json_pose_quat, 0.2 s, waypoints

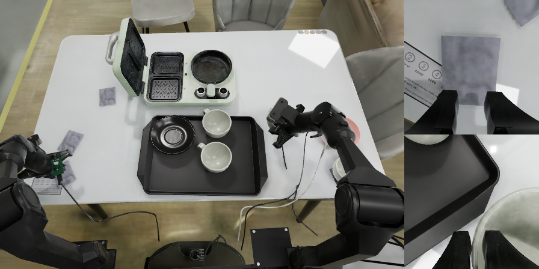R 388 -247 117, 33 35 -88, 82 -56 9, 8. L 270 470 60, 5 4 -100, 53 -85 0, 20. Camera 7 -13 856, 44 1 -90, -1 -100 -1
{"right": {"position": [0.388, -0.247, 0.117], "rotation": [0.076, -0.852, -0.460, -0.237], "gripper": 0.008}, "left": {"position": [0.270, 0.470, 0.060], "rotation": [0.011, -0.961, -0.275, -0.032], "gripper": 0.020}}

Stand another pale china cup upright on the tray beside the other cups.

{"right": {"position": [0.348, -0.182, 0.127], "rotation": [0.107, -0.777, -0.575, -0.232], "gripper": 0.000}}
